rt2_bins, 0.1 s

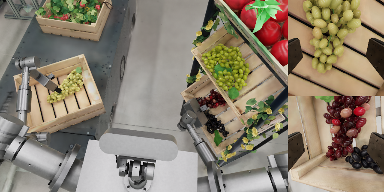R 534 -290 74, 73 -45 -51, -68 -58 -45, 77. L 512 590 132, 20 -17 -96, -52 -86 4, 78. Camera -155 -25 1313, 49 6 -87, 13 -99 0

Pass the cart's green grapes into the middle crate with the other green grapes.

0 128 128 128 128 128 128 0 124 134 127 128 128 127 0
